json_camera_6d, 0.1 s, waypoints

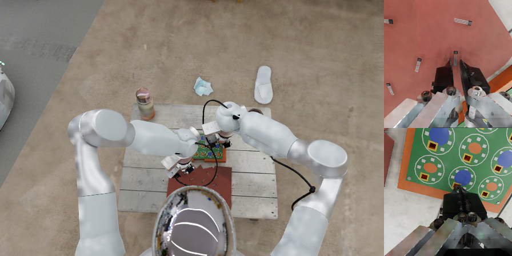R 122 77 1377, -2 39 92, -31 -88 37, 3. L -33 186 1346, 0 46 89, -67 -66 34, 10. Camera 1602, -1 -46 -89
{"right": {"position": [0.122, 0.077, 1.377], "rotation": [-0.950, 0.279, -0.142, -0.313, -0.876, 0.367], "gripper": 0.003}, "left": {"position": [-0.033, 0.186, 1.346], "rotation": [-0.742, 0.595, -0.310, -0.671, -0.659, 0.341], "gripper": 0.010}}

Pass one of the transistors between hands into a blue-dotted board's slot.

{"right": {"position": [0.123, 0.078, 1.380], "rotation": [-0.949, 0.281, -0.141, -0.313, -0.876, 0.366], "gripper": 0.000}, "left": {"position": [-0.033, 0.186, 1.345], "rotation": [-0.740, 0.597, -0.310, -0.672, -0.657, 0.341], "gripper": 0.009}}
